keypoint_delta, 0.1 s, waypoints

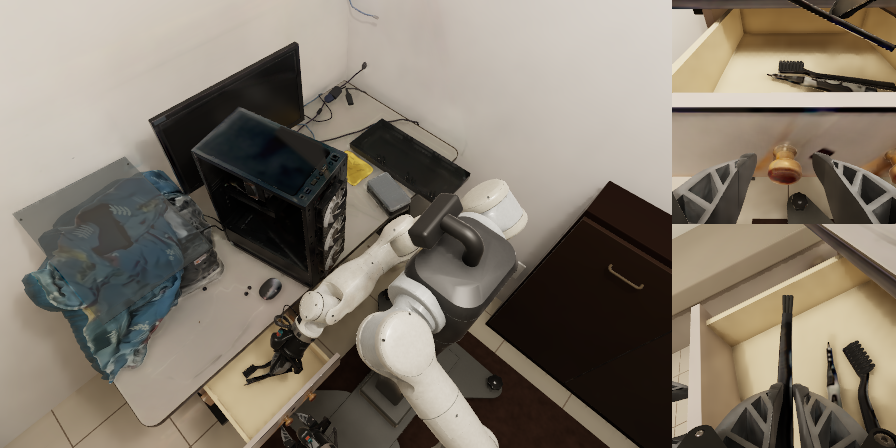R -166 1193 291, -56 66 -50, -41 31 86, 10. L -118 1255 167, -60 54 59, 71 0 71, 42. Camera 1194, 1 83 56, 100 -1 0

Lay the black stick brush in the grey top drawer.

R500505500496503508505497491 L500500500503500504497501497
